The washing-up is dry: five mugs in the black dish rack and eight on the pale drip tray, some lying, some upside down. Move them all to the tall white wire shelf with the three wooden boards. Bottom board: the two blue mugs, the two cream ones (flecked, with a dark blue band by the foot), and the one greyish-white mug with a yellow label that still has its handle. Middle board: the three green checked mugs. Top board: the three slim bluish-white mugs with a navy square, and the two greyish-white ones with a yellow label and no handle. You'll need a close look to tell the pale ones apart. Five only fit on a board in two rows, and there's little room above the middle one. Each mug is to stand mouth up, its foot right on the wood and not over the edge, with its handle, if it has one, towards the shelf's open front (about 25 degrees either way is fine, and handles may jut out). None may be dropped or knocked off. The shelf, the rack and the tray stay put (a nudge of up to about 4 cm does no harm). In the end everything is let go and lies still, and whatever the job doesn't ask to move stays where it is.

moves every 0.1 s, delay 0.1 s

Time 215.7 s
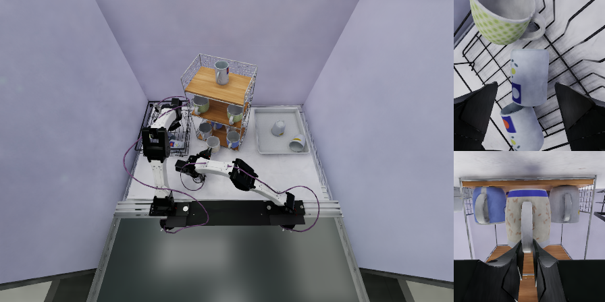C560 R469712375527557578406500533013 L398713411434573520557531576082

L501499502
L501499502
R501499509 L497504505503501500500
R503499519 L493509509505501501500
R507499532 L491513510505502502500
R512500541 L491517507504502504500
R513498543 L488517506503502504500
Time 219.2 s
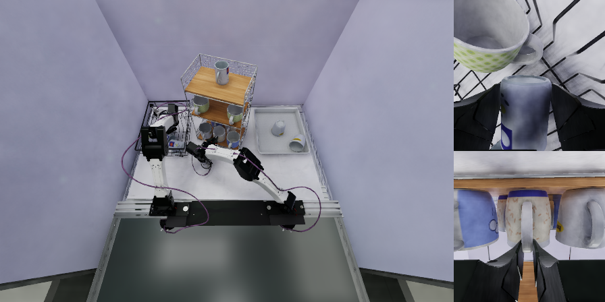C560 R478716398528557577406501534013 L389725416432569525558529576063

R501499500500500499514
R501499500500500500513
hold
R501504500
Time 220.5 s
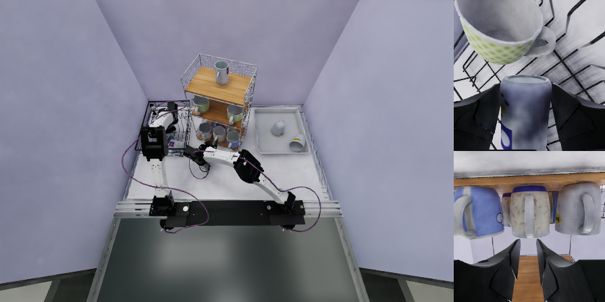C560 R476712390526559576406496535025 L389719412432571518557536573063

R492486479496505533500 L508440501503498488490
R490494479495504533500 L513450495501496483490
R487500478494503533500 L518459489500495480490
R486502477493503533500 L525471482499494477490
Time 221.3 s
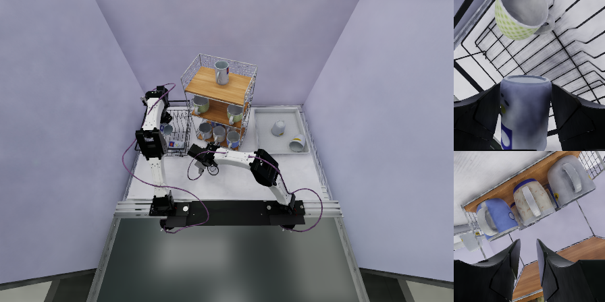C560 R478704380500569572422455544025 L395699408453588510559523577063

R481495479493503536500 L543468476508489473490
R481496478493502536500 L544465474510488473490
R481495478493502536500 L545463471510487473490
R480493478492502536524 L546465470509487473490
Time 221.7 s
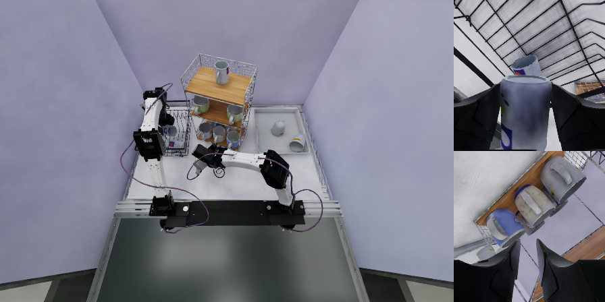C560 R479702375485570570439438549025 L404698401472596504555513582063

R479491479492502536524 L547467472508487473490
R479490479492501536517 L547469473507486473490
R480491478492501536500 L547470473506486473490
R479491478492501536500 L547470473505486473490
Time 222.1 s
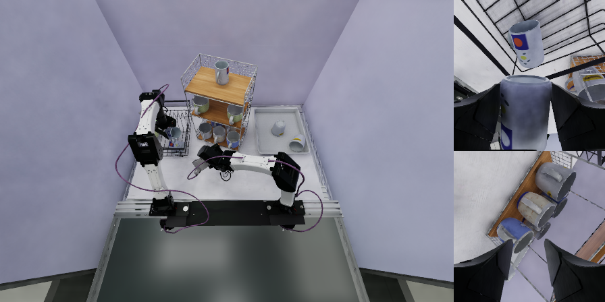C560 R479700370468566568461425554049 L416694391493600502545501589063

R478489478492501537500 L547468473505486473490
R478488479492500537500 L547468473504485473490
R478486479492500537500 L547467472503485472490
R478485479492500537500 L547468472503485472490
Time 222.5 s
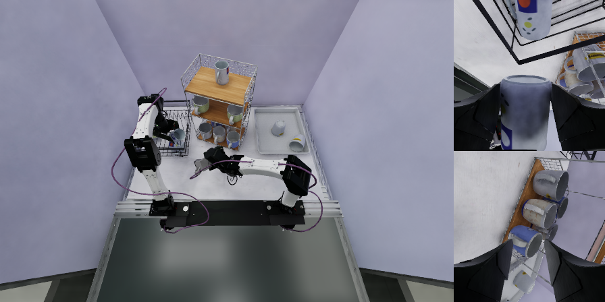C560 R480698365456560567481421558049 L424692384509600500535497594063

R478483479492500537500 L547468473502485472490
R479483479492499537500 L548469475502486471490
R480482479492499537500 L548469478502486471490
R480480480492499537500 L550471481502486471490
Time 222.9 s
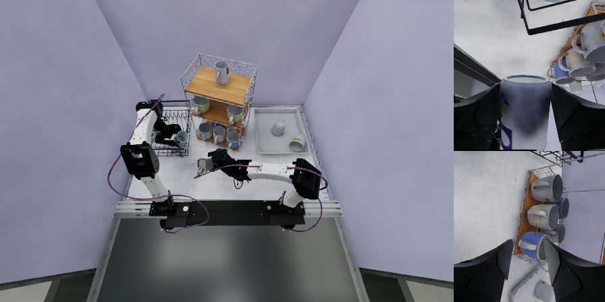C560 R480696360443548566507422562049 L434688374530595498521496598063

R479479479492498537500 L551473482502486470490
R480478480492498537500 L554476485503487470490
R481478480492498537500 L555479486503488469490
R482477480492497538500 L557483489503489468490
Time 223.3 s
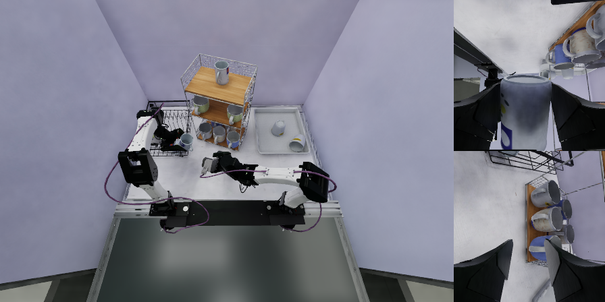C560 R481693356434535566528430565049 L444689367547588499507498600063

R483475480492497537500 L555485491503490469490
R483477484493496530500 L544483497504492474490
R483475484494496530500 L539481499505494476490
R484476484494496530500 L535480500506495477490
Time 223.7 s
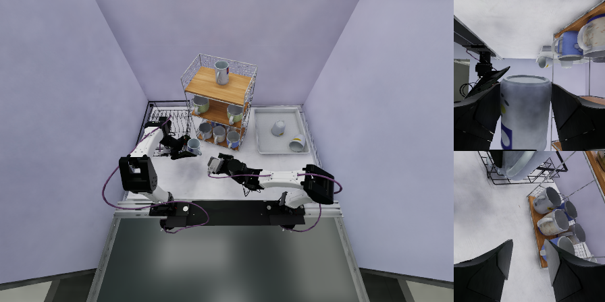C560 R481690353428522566545442568049 L454692363560580499499501600063

R486482484495496526500 L530481498505496479490
R488480484494496527500 L528480496505497480490
R489476486494497528500 L527478497505498481490
R490477488495497526500 L524477496505499483490
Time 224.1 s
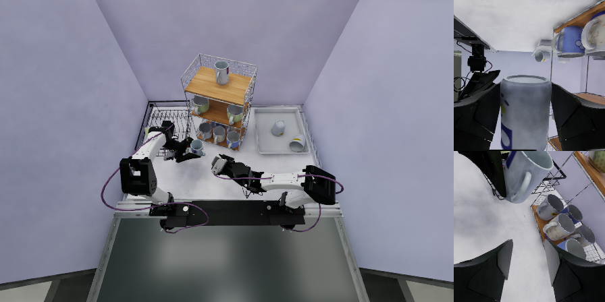C560 R480689350425513565553452570049 L458695363566575502495502600063

R491477488495498526500 L522476495505500484490
R491478489495498526500 L520476495505500485490
R492481489495497525500 L518476494504501485490
R492481490494497525500 L517475495504501486490
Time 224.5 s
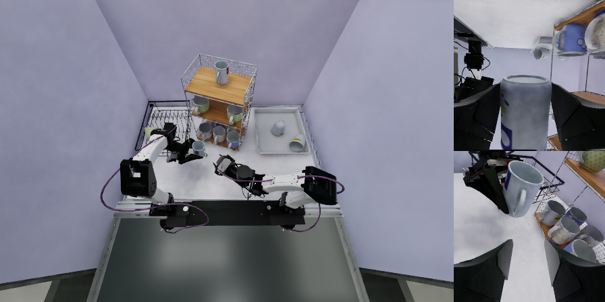C560 R481685348425502566562466571049 L460696362568573503493503600063

R491482490494497525500 L516474496504502487490
R490484491494497523500 L515474496504502487490
R489488491494497521500 L515475495504502487490
R489495493495497516500 L514475496504502487490
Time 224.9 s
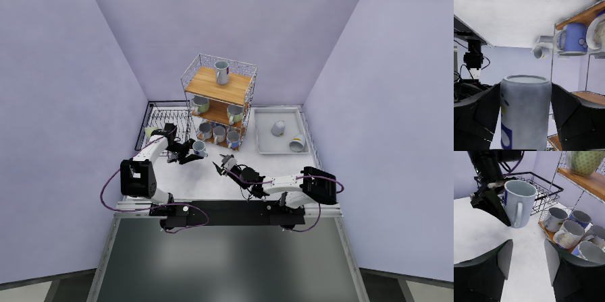C560 R481681347427490567568483571049 L461696362569572503493503600063

R489498493496496512500 L513476496504502488490
R490500493497496509500 L510480496503501490490
R490500494498496506500 L508487497501501492490
R490501494498496505500 L505493498500501494490
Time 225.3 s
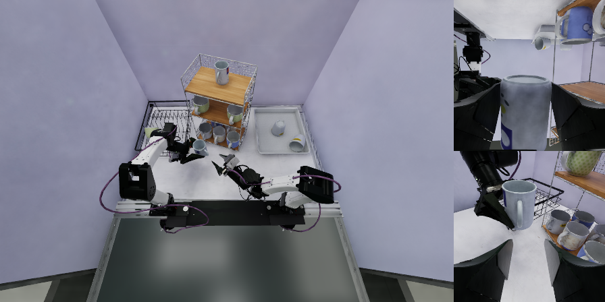C560 R481680347428486568570489571049 L464691361574568505494499600063

R490502493499495503500 L503497499499501496490
R490503493499495503500
R490503494499495502500
R493500495500496502500 L499503501
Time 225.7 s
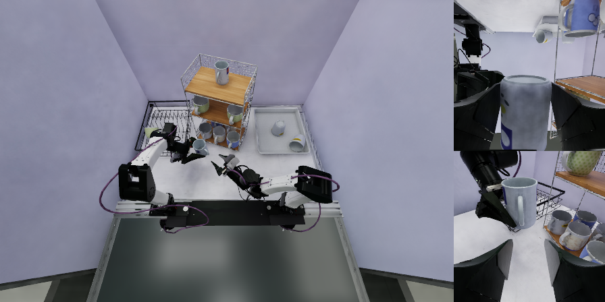C560 R480681346428485568569492572049 L465689361577564505494499600063

R495498496500497501500 L499503501
R497496497 L499503501
R498498498 L499503501
R499498499 L499503501
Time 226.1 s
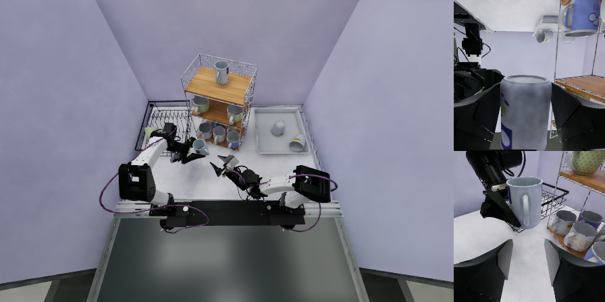C560 R479681345427485566568493573049 L465689361577564505494500600063

hold
hold
hold
hold
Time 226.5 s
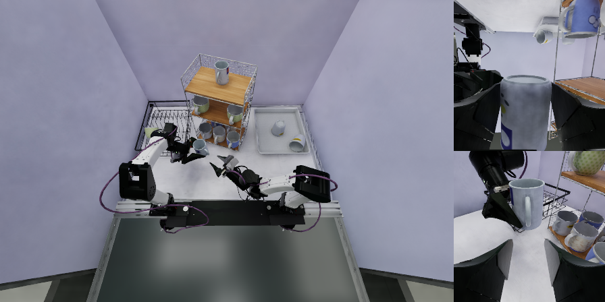C560 R478681345426485566567492574049 L465690361577564504495500600063

hold
hold
hold
R500497501
R500497501
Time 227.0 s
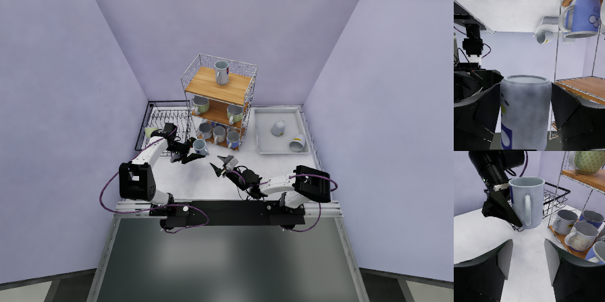C560 R478681345426486566567492574049 L465690361577564504495500600063

R500496501
R500497501
R500497501
R500497501
R500497501
R493496505499499499500
R486496509498497497500
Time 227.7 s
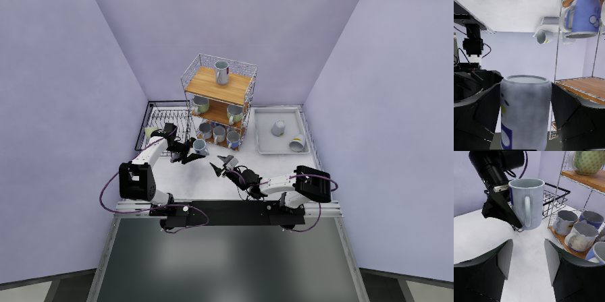C560 R478681345426485566567492574049 L465690361577564504495500600063

R482495514498497497500
R482500515498497497500
R485508514497498496500
R486516511497497495500
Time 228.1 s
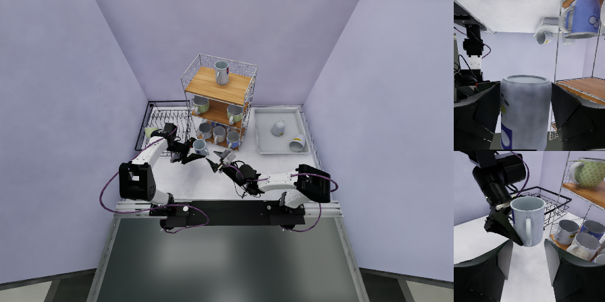C560 R474674348425483564566493575049 L465690361577564504495500600063

R488516509497498495500
R491514507497498496500
R491512507497499497500
R492512508498499497500
